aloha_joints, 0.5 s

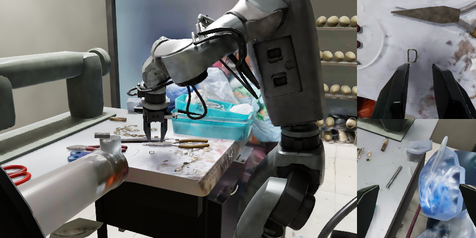R joints -31 -45 -30 -22 -11 76 80, 311 -262 219, 73 35 -59, 43 -90 -1, 82. L joints -48 63 -43 -24 -41 75 -25, 233 150 42, 13 -22 -97, -87 -50 0, 23. Camera -154 808 311, 43 -86 -28, -90 -44 0
[-0.836, 1.103, -0.757, -0.419, -0.712, 1.313, -0.437, 0.28, -0.549, -0.783, -0.515, -0.388, -0.185, 1.331, 1.400, 1.00]

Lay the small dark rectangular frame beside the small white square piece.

[-0.853, 1.088, -0.803, -0.338, -0.666, 1.252, -0.470, 0.28, -0.549, -0.783, -0.515, -0.388, -0.185, 1.331, 1.400, 1.00]
